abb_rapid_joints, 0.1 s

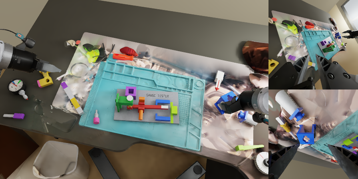R joints 21 -28 -51 -100 -87 -28 -2, 467 -254 95, 40 27 -88, -56 83 0, 81. L joints -10 -18 35 -64 -81 37 -62, 446 373 167, 27 -65 -71, -41 -75 52, 19. Camera 83 40 790, 47 7 -88, 16 -99 0
T_ROB_R: MoveAbsJ [20.5,-28.1,-50.5,-100.3,-86.9,-28.0,-1.9], vmax, fine, tool0;
T_ROB_R: g_MoveTo 81.2;
T_ROB_L: MoveAbsJ [-9.8,-17.8,34.7,-64.2,-80.8,36.5,-61.7], vmax, fine, tool0;
T_ROB_L: g_MoveTo 19.2;

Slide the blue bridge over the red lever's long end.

T_ROB_R: MoveAbsJ [20.1,-27.5,-51.6,-98.3,-89.4,-26.8,-4.8], vmax, fine, tool0;
T_ROB_R: g_MoveTo 82.3;
T_ROB_L: g_MoveTo 18.9;
